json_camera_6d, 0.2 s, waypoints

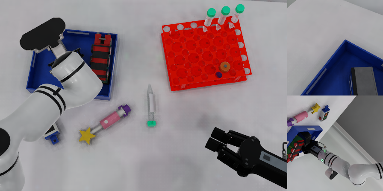R 123 75 619, -88 -43 22, -40 40 -82, 29. L -207 -98 964, -26 -18 95, 86 -49 14, 31. Camera 932, 0 -27 -96
{"right": {"position": [0.123, 0.075, 0.619], "rotation": [-0.261, 0.809, 0.527, -0.403, 0.405, -0.821], "gripper": 0.029}, "left": {"position": [-0.207, -0.098, 0.964], "rotation": [-0.444, -0.851, -0.280, 0.858, -0.494, 0.141], "gripper": 0.031}}

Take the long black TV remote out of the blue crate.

{"right": {"position": [0.123, 0.075, 0.619], "rotation": [-0.261, 0.808, 0.527, -0.404, 0.405, -0.821], "gripper": 0.030}, "left": {"position": [-0.208, -0.100, 0.958], "rotation": [-0.444, -0.851, -0.280, 0.858, -0.494, 0.143], "gripper": 0.000}}
